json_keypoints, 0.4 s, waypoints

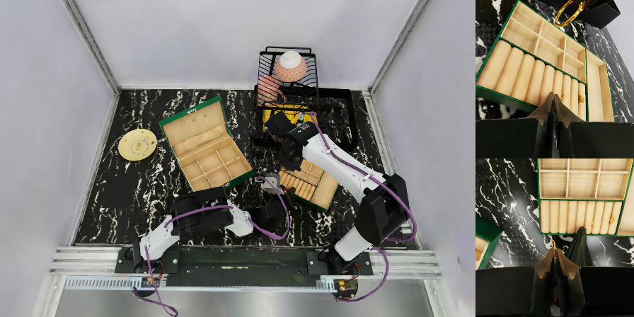R 280 -147 139, 38 -16 -91, -45 -89 -3, 4. L 243 -175 39, 88 -46 -15, -30 -76 58, 0. Camera -164 4 951, 50 2 -86, 1 -100 -1
{"right": {"points": [234.5, -127.6, 247.9, 285.8, -136.2, 139.2, 275.1, -157.3, 138.4]}, "left": {"points": [137.3, -120.2, 57.3, 239.6, -182.5, 44.7, 245.5, -167.3, 33.2]}}

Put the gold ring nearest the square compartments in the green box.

{"right": {"points": [234.5, -69.9, 264.0, 299.3, -93.8, 165.4, 289.9, -111.4, 165.5]}, "left": {"points": [137.3, -119.8, 54.1, 239.6, -181.7, 39.6, 245.5, -166.2, 28.6]}}
